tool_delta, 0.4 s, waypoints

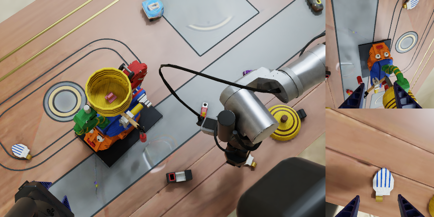R 206 1144 291, 5 100 -4, 45 2 89, 50. L -218 925 152, -6 89 45, -71 -35 61, 39. Camera 1201, 0 94 34, 100 0 0

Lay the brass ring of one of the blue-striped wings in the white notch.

R493508501500497504501 L500500500500500500499
